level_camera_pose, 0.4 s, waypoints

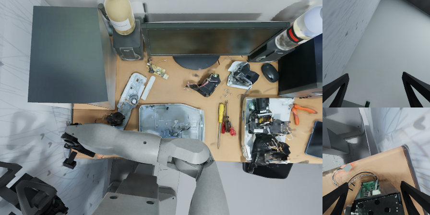R -348 911 -139, -14 91 -40, -94 0 34, 88. L -306 400 -115, -2 -73 69, 90 -31 -31, 90. Camera 957, 0 100 5, 100 0 0
R413728215486591460406500534088 L423600221498427569590469469090

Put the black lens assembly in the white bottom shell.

R417715219476589462412496548090 L423600221498427569590469469089
